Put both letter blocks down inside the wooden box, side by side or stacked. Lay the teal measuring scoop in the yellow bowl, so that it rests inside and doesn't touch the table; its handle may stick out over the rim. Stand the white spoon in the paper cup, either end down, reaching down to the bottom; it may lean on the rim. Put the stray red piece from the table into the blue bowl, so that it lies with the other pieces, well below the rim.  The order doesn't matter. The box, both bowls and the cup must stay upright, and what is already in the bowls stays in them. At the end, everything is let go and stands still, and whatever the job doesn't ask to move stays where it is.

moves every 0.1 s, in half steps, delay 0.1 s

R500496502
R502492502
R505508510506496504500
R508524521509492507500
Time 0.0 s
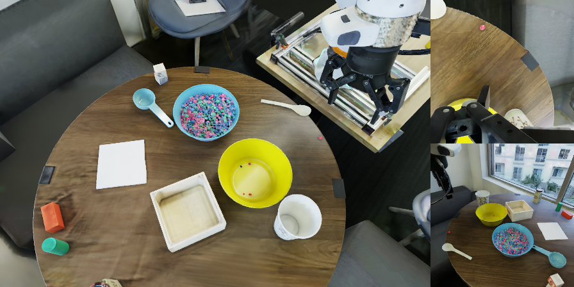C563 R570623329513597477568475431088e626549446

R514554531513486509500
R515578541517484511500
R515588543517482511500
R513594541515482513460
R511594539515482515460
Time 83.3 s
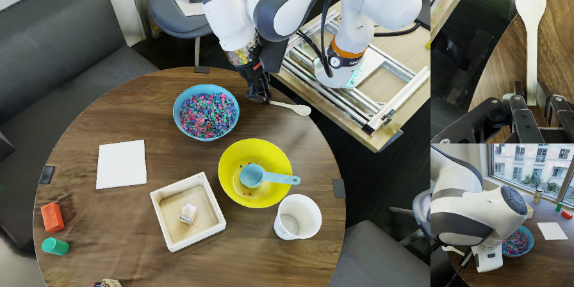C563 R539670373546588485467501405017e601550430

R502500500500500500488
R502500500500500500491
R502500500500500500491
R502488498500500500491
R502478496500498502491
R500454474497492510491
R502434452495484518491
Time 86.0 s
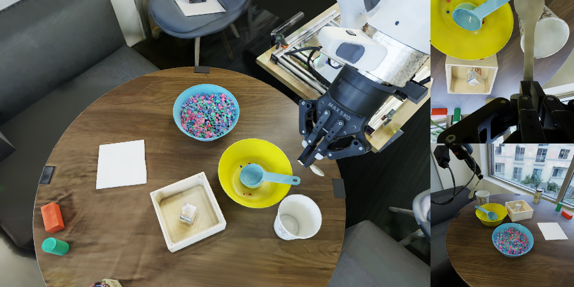C563 R538613296465585461559487420008e614549428

R488470405496472526491
R489484433499480518491
R489496439499482516491
R490504445499484514491
R490508447497484514491
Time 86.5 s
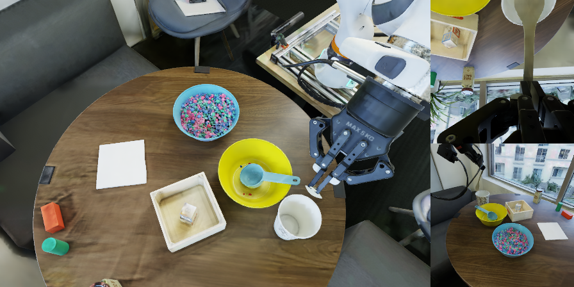C563 R538606283458577452571495430008e610550423

R492510451497486512491
R492510455499488508491
R493510461500490506491
R493512465500492506491
R492516469500492506491
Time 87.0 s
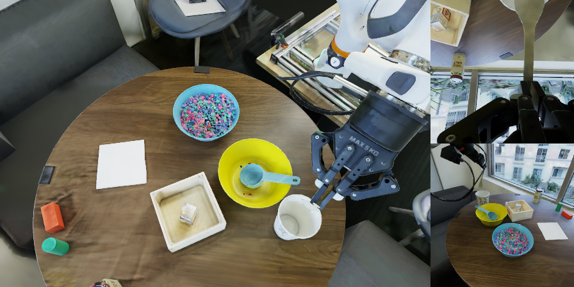C563 R537606277456573448576499435008e608551420

R492522471500494504491
R494520473
R494518479
R495512482
R495510486
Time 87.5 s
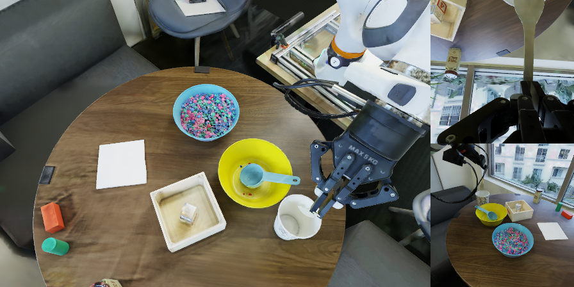C563 R537608275456572446578501438008e607551418

R495508486
R495510488
R495510488
R495508492
R497504494
hold
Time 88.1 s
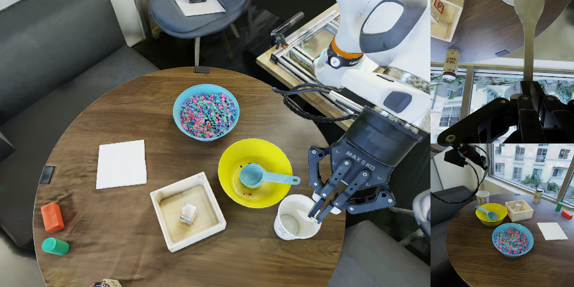C563 R536609273456572446578501437008e605552417

hold
R502498502
R502498504
R502500504
R502500504
R502500504
R502500504
R502500504
R502500504
R502500504
R502500504
R502500504
R502500504
R502500504
R502500504
R502500504
R502502504
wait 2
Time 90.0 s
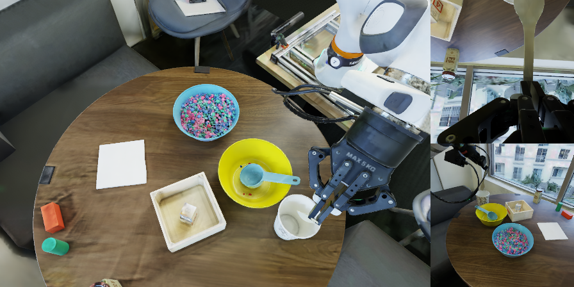C563 R537609273456572446578501437008e605552416

hold
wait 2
R500518500
R500536502
R502562502
R500580502
